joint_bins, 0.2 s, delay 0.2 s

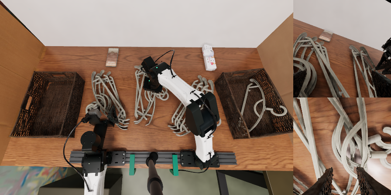R joints 33 125 105 -60 -6 43, 380 16 81, 8 17 -98, -17 -97 -18, 31. L joints 2 2 1 -8 8 -22, 241 238 171, 99 -7 -14, -1 -93 36, 89. Camera 61 31 791, 36 1 -93, 1 -100 -1

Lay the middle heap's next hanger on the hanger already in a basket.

128 131 125 134 128 129 92 128 128 128 128 128 128 255
